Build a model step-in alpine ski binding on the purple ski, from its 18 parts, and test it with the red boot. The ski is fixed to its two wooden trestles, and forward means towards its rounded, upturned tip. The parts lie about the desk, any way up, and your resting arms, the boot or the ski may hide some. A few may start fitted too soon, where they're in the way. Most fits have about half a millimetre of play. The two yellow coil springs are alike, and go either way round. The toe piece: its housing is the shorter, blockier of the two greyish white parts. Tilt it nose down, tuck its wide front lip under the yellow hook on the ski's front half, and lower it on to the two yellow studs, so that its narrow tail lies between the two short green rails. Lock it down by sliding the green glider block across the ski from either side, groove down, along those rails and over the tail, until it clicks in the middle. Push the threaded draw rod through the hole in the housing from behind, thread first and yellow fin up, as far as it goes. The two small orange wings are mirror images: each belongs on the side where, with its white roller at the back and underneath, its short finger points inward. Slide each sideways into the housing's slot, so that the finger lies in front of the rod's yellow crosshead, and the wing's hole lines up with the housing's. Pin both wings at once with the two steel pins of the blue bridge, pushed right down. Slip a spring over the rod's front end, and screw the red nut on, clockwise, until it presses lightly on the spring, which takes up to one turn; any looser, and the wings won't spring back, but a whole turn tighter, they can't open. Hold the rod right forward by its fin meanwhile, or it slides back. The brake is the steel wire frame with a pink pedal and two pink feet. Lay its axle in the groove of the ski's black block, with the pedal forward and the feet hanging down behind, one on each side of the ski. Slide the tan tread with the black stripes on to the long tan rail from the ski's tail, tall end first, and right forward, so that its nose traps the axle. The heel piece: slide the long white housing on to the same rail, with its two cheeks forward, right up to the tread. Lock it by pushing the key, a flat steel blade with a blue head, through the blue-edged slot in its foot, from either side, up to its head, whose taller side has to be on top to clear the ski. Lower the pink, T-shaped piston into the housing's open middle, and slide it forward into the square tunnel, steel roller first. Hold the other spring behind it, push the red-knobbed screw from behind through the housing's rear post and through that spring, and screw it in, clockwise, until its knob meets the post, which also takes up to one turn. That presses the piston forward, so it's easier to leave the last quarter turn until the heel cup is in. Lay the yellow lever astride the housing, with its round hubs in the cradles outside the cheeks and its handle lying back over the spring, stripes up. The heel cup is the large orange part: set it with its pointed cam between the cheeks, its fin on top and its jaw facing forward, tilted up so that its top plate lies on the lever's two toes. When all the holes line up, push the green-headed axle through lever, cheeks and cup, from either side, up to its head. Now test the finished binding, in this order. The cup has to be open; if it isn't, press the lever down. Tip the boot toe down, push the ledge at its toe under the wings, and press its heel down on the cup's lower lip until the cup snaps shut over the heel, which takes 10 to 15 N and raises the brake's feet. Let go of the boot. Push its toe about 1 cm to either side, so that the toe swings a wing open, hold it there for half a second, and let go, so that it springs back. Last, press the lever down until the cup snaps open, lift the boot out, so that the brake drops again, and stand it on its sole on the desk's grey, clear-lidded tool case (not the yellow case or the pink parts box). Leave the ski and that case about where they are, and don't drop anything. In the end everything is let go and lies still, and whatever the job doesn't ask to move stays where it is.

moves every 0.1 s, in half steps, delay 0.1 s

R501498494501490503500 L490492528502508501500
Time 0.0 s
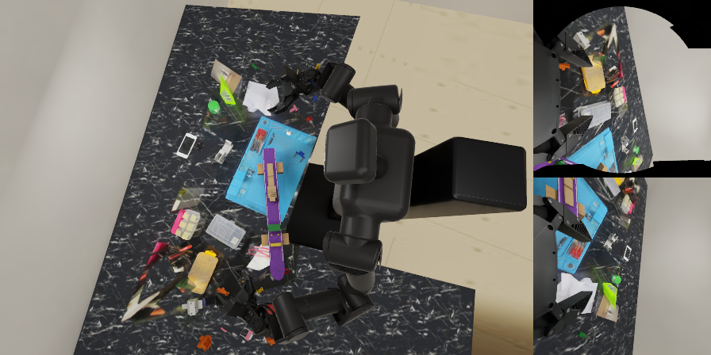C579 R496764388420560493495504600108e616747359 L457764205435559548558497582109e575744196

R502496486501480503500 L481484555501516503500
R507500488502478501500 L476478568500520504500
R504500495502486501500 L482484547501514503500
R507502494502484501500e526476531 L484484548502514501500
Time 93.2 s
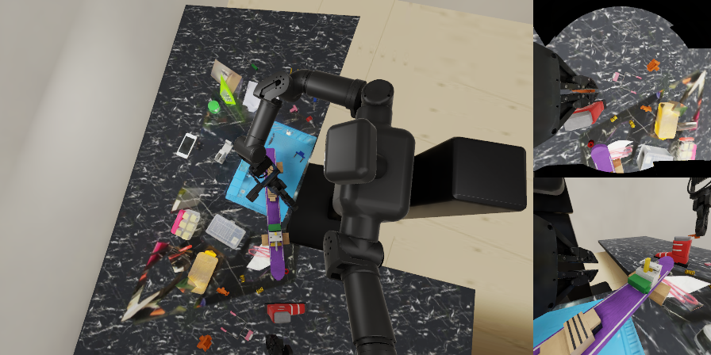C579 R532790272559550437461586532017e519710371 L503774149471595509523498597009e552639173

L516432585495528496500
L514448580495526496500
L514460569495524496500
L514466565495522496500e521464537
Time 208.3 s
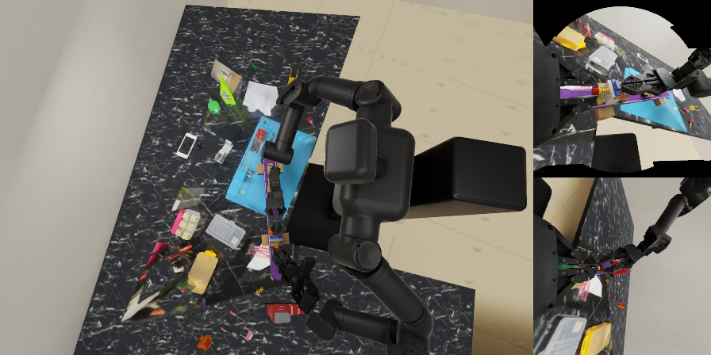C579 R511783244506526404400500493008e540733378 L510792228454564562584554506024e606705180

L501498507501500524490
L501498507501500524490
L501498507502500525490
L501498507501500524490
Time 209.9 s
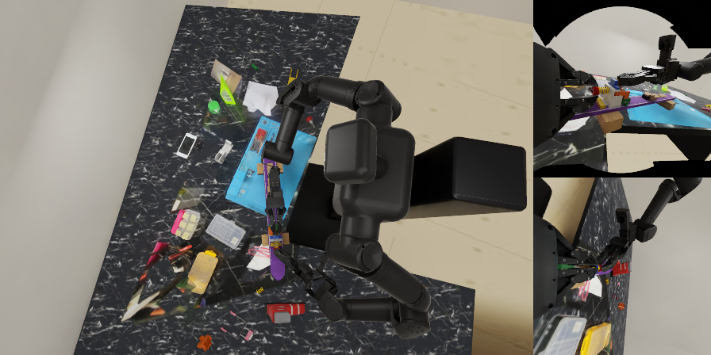C579 R511783244507526404400500493008e540733378 L510791228424525560533594503024e612717194

L499500506500500520490
L499500508502500512490e493504495
L499500508e496496490
L503500508
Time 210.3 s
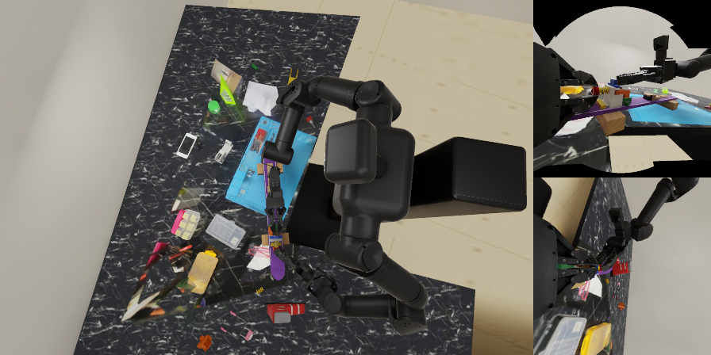C579 R510783244506526404400500493008e540733378 L510791228421518559524597503024e612719194

L501500507
L501500507
L501500507
L501500507
L501500507
L501500507
L501500507
L501500507
L501500507
L501500507
L502500505501502498525
L502500505500502500525
L503500503500500500521
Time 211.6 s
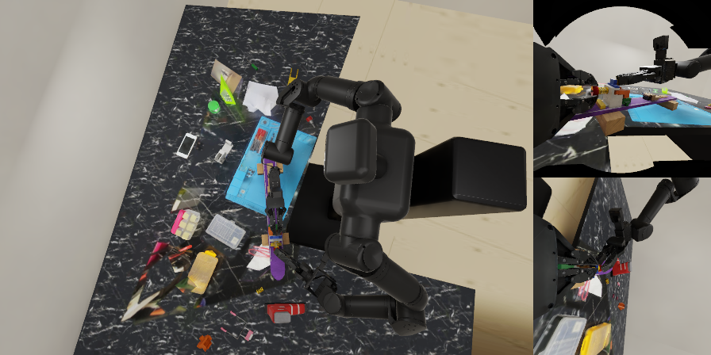C579 R511783244507526404400500493008e540733378 L510791229422518560524597503040e612718194

L503502499500500500508
L502504496503500488500
L501504492503500477500
L505504493502500470500
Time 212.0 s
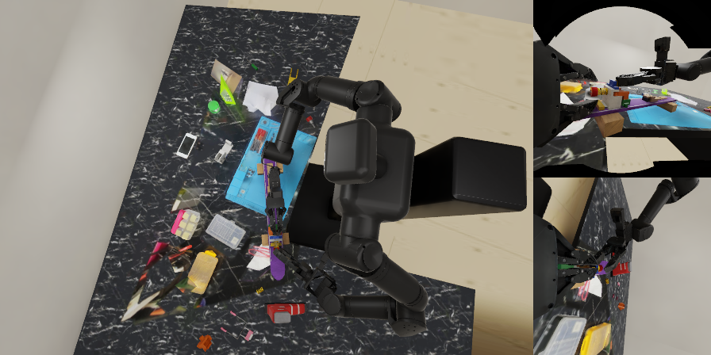C579 R511783244507526404400500493008e540733378 L509792228423523560532595505047e611716192

L503500497501500466500
L504500500501502466500e492458462
L504498500501502466500e486456457
L508502501500504463500
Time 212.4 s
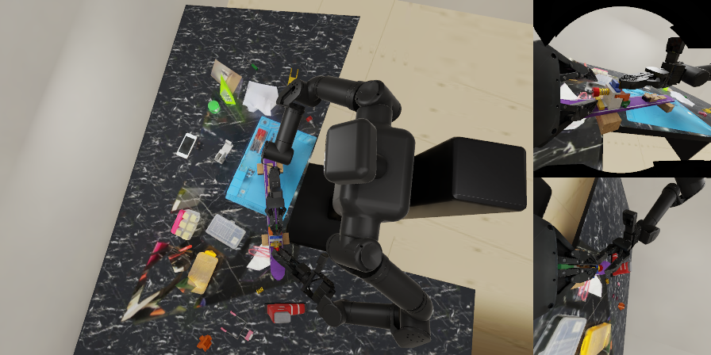C579 R511783244507526404400500493008e540733378 L509792228431541560555583507047e610710187

L506502501502502464500
L503500497502502464500
L504500500502502464500
L503500499501502466500
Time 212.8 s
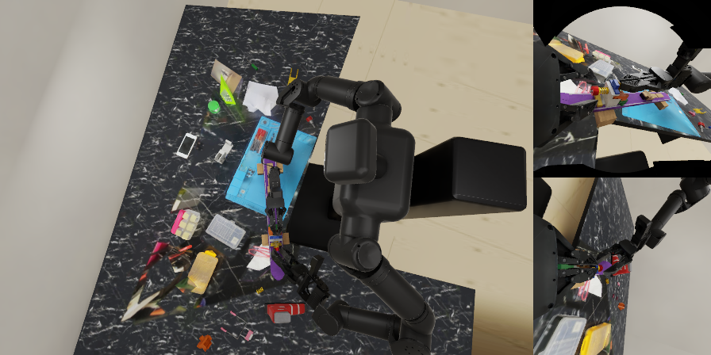C579 R511783244507526404400500493008e540733378 L510792228445556562576565508047e606704180

L504502500501502466500
L503500499501502466500
L503500499502502464500
L501500498502502464500
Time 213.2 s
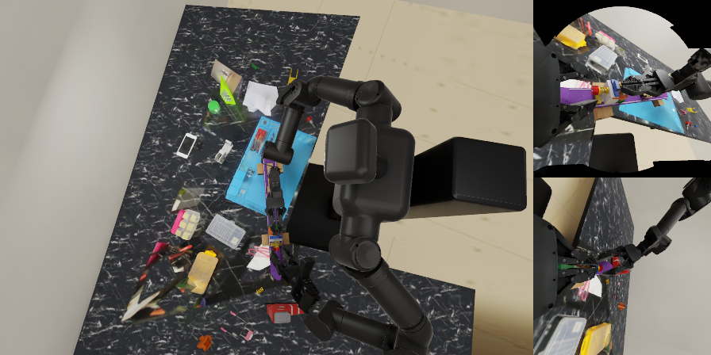C579 R511783244507526404400500493008e540733378 L511792228462567563590542509047e600700174

L501500498501502466500
L501500498501502466500
L501500498501502466500
L498500499501502466500
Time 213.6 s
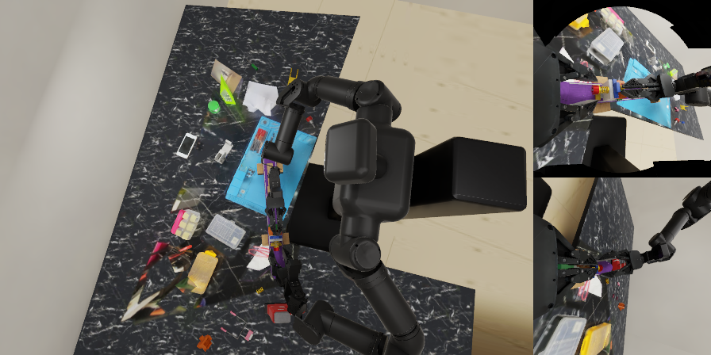C579 R511783244507526404400500493008e540733378 L512793228482574565598517509047e591698168

L496498500501502466500
L496498500501502466500
L496498498501502466500
L495500496501502466500
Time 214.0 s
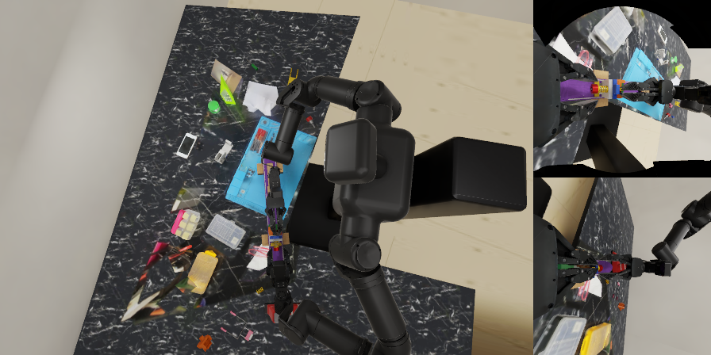C579 R511783244507526404400500493008e540733378 L512792228503574567599490507047e580698164

L493502495501500466500
L495502496500500480500
L495502496
L502502496
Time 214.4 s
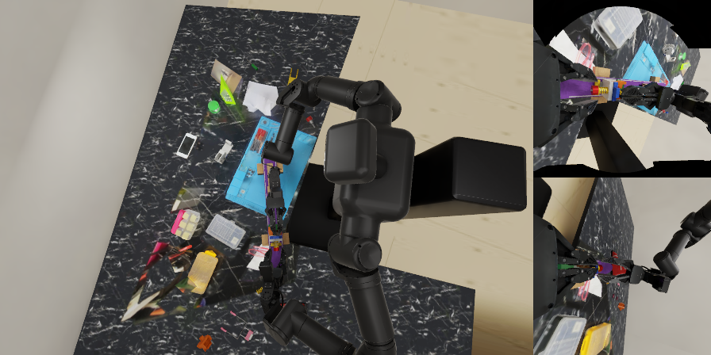C579 R511783244507526404400500493008e540733378 L511792228514573567597475507047e571697162

hold
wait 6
L500500500500500500460
L500500500500500500460
L500500500500500500464
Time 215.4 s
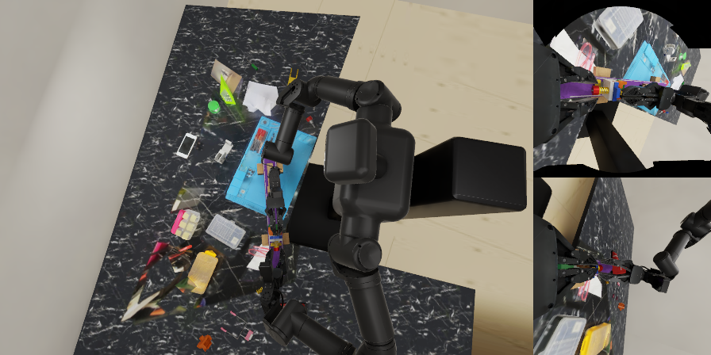C579 R511783244507526404400500493008e540733378 L511792228514573567597475507024e571697162

L500500500500500500477
L500500500500500500477
L500500500500500500477
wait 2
L500500500500500511490
L499500502500500522490
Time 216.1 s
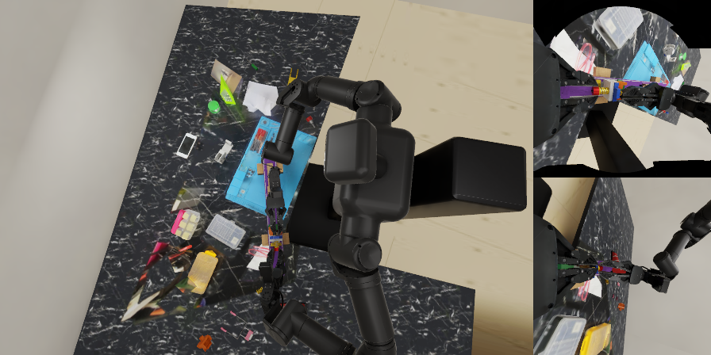C579 R511783244507526404400500493008e540733378 L511792228512573567597478507024e573698162

L499500502498498525490
L500500500498498525490
L502500501498498525490
L500500500498498525490
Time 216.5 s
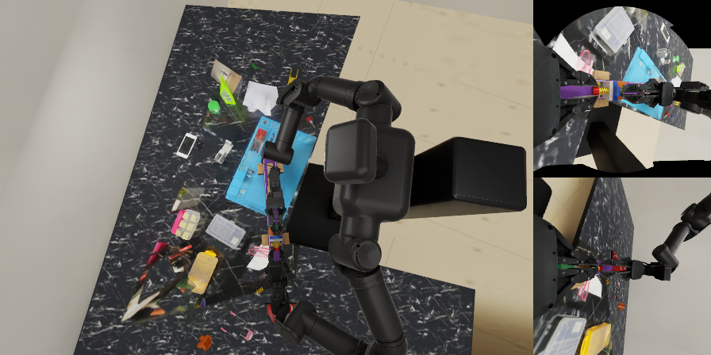C579 R511783244507526404400500493008e540733378 L511792228497575566600497507024e582698165

L500500500498500525490
L499500502498500525490
L499500502498498525490
L500500500498498525490e544508523
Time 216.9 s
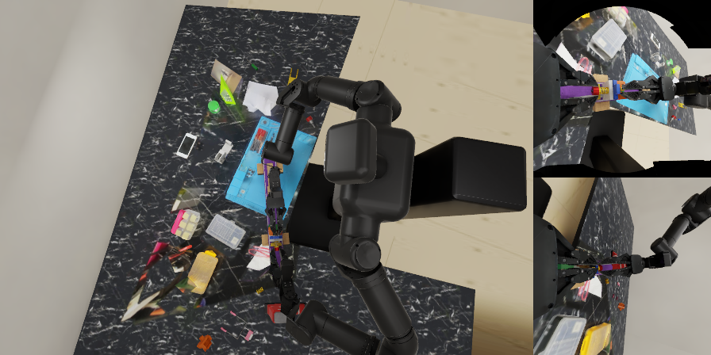C579 R511783244507526404400500493008e540733378 L511792228483574565598517507024e591698168

L500500500499498523490e542510524
L499500502501498524490
L499500502500498526490
L499500502498498525490
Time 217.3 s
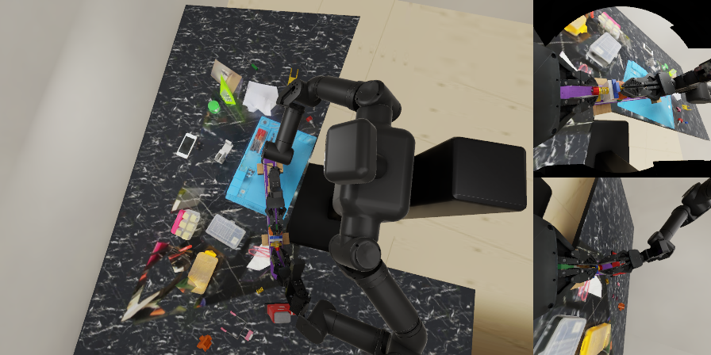C579 R511783244507526404400500493008e540733378 L511792228468570564593535507024e598700172

L499500502498498525490
L499500502498500525490
L499500502501500524490
L497498501501498524490
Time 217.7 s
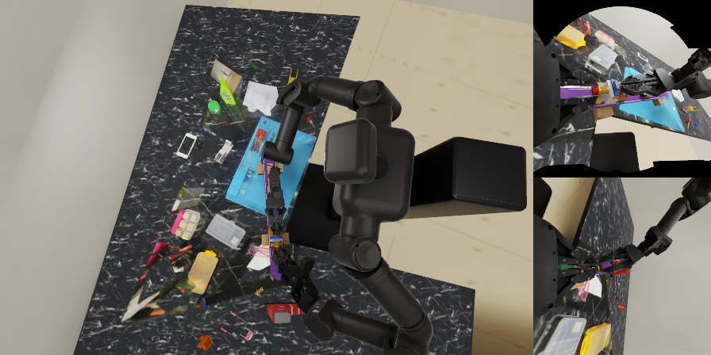C579 R511783244507526404400500493008e540733378 L510792228455564563585552507024e604702177

L497500501498498525490
L497500501498498525490
L497498501501498524490
L497498501500500526490
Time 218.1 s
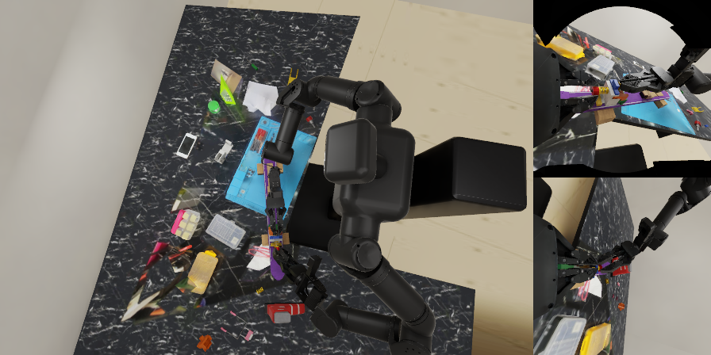C579 R511783244507526404400500493008e540733378 L510792228444555561574567507024e608705181

L497498501500500526490
L497498501499498523490
L497498501499498523490
L497498501501498524490
